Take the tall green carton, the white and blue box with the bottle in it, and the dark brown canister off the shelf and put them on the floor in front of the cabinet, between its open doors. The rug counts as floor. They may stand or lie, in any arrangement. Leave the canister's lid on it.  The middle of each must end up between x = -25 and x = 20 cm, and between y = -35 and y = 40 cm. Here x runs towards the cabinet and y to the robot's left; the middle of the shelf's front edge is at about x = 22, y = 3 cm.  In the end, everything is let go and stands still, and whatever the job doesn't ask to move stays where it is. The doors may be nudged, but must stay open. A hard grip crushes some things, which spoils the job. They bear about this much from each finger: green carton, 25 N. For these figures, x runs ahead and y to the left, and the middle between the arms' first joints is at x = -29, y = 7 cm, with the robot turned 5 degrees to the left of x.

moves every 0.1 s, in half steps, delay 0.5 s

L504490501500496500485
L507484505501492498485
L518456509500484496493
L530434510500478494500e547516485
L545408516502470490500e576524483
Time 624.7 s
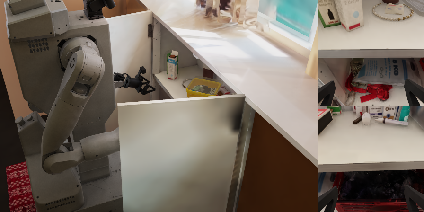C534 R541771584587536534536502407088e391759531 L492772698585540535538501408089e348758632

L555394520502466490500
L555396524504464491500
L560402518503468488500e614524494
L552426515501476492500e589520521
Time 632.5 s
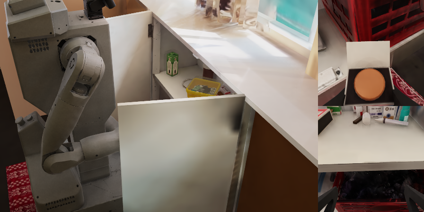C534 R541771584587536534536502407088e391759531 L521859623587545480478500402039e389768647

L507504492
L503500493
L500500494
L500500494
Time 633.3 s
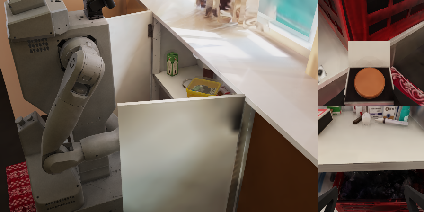C534 R541771584587536534536502407088e391759531 L525872621587544477474500403039e406767643

L500498496
L500498496
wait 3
L500500500500500500529
L501498498500500500529
L495486502500500500518
L490474509
L475440514
L451424521
L439410527502496501500e367498546
L448430527e399496537
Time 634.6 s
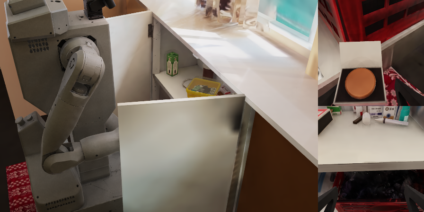C534 R541771584587536534536502407088e391759531 L526870620587544476473500404066e403768644

L451416530500494500500e400490533
L464444524501494503500
L469414535501488498500
L450406549501484503500
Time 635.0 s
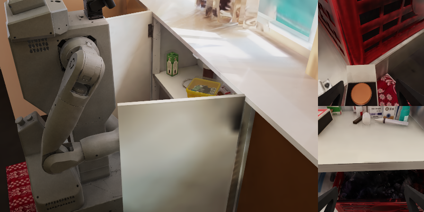C534 R541771584587536534536502407088e391759531 L523858620587543475472500404066e391768648

L453372567499476497509
L446388575501472503509
L451398579499470502506
L459396580498472499500
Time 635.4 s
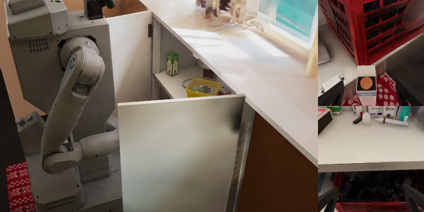C534 R541771584587536534536502407088e391759531 L514843624587545479476500403066e370766653

L468396591500470500500
L471396594500470500500e449478477
L473396595501470498500e459482473
L475396594499470497500
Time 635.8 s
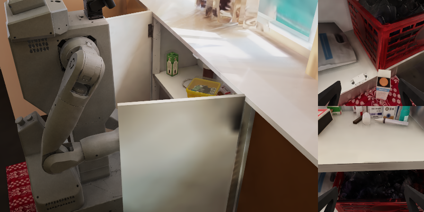C534 R541771584587536534536502407088e391759531 L507821636590544493492500400074e357762655

L479398589499472497500
L484400593500472496500
L490398600502470494500
L494400599501470496500
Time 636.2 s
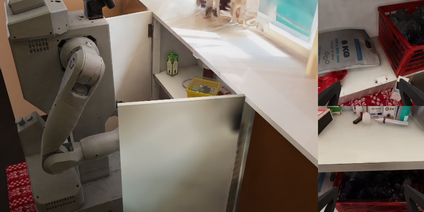C534 R541771584587536534536502407088e391759531 L501800655589544512513501401074e345758653

L505400599500468496500
L513402602500468494500
L528400606503466493500
L535404607502464494500
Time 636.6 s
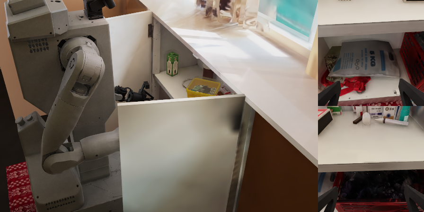C534 R541771584587536534536502407088e391759531 L497780674586542530532500405074e342756648

L546412600500462494500e639540476
L554420597501462492500
L553438582502466494500
L550454574501470498500e626514508
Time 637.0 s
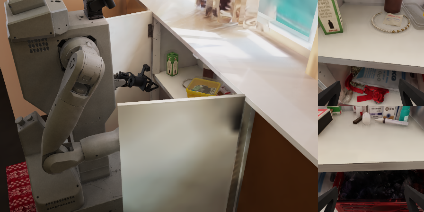C534 R541771584587536534536502407088e391759531 L497762694578540548552501415074e351760643

L539466552501480498500e589508514
L528476533501488498500
L509490521501492498500
L499506508
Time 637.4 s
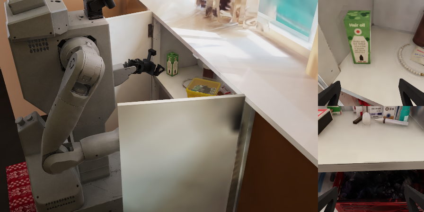C534 R541771584587536534536502407088e391759531 L504747712565537566571500430074e374766640

L497506503
L496502505
L496502505
L496502505
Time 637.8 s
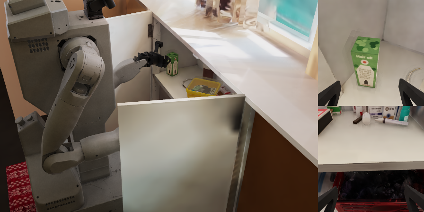C534 R541771584587536534536502407088e391759531 L512739721557535574579499439074e391768642

L496502505
L497502503
hold
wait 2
L508504507499500502500
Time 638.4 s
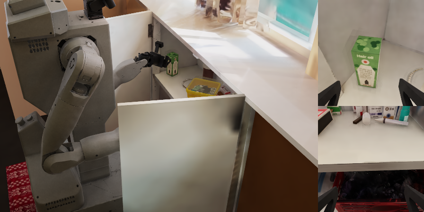C534 R541771584587536534536502407088e391759531 L512740721557535574580499440074e392768641

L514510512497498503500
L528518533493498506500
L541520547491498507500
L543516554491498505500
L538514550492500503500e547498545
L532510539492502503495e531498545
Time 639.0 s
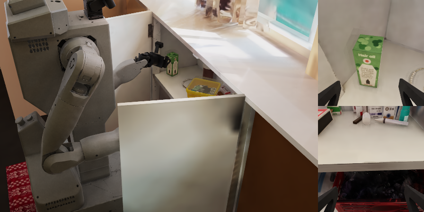C534 R541771584587536534536502407088e391759531 L512742722556537575580500440074e393768641

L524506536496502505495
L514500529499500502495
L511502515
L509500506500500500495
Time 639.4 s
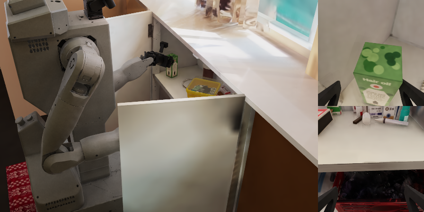C534 R541771584587536534536502407088e391759531 L519747732552544573581499442074e402768646

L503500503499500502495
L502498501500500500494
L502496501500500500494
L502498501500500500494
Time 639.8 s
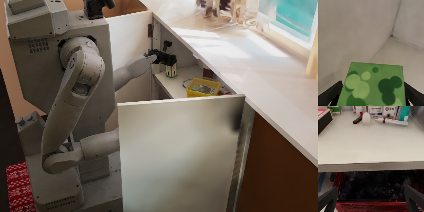C534 R541771584587536534536502407088e391759531 L522749737552547572581500442069e406767651

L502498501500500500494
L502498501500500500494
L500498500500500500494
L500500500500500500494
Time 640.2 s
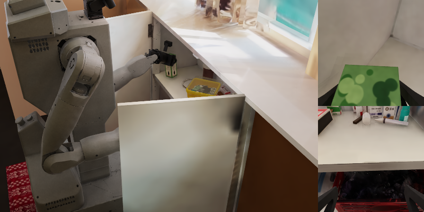C534 R541771584587536534536502407088e391759531 L522749737552547571581500442061e406767652

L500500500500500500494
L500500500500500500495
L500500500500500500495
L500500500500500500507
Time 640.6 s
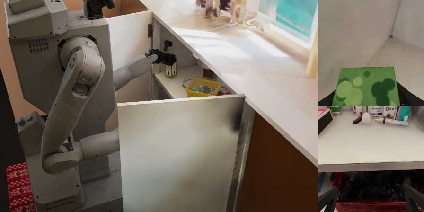C534 R541771584587536534536502407088e391759531 L523749737552547571581499441052e406767652

hold
hold
hold
L497486497
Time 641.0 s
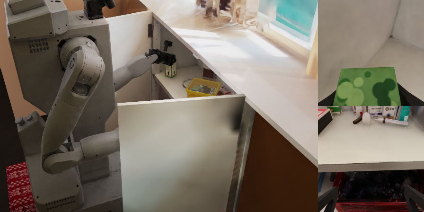C534 R541771584587536534536502407088e391759531 L522749737552547571581500441051e407767652

L496474494
L477456471503508499500
L463436448506514491500e447506502
L437438421508518490500
L418466404509522495500
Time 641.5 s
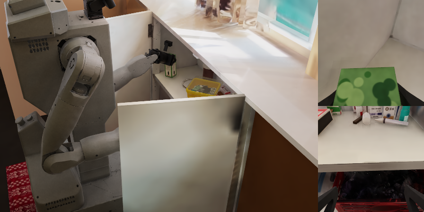C534 R541771584587536534536502407088e391759531 L522749737552547571581500441051e406767652

L405490395505522498500
L399496388505522498500e331486479
L398514379503522497500e316472480
L399532366501526498500e299456484
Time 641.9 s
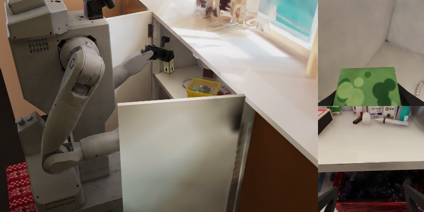C534 R541771584587536534536502407088e391759531 L518739731557544570578499437051e401768651

L408566359500530500500e293440494
L417594352499534502500e294428503
L434626353499536502500e313424515
L451648355497540503500e339426524
